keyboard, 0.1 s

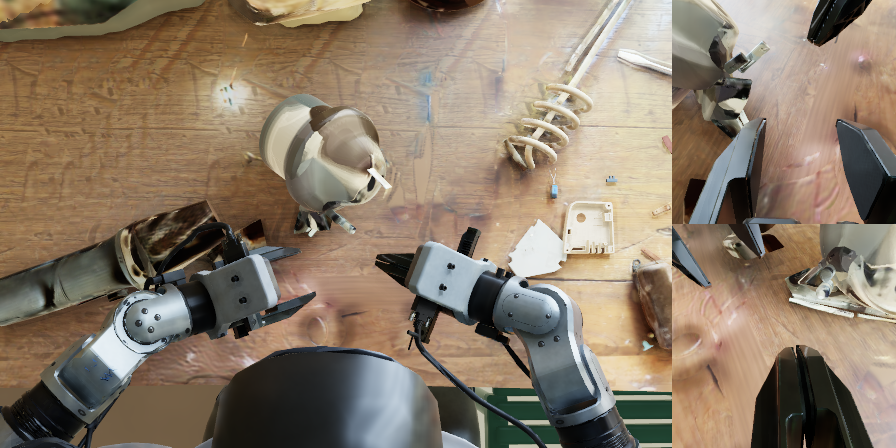R 58 810 46, -80 50 32, 38 2 93, 0. L -32 807 32, 82 50 28, 32 0 -95, 41. Camera 865, 1 99 10, 100 -1 0

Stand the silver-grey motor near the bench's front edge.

R> d3 w3 L> a3 r9 w2
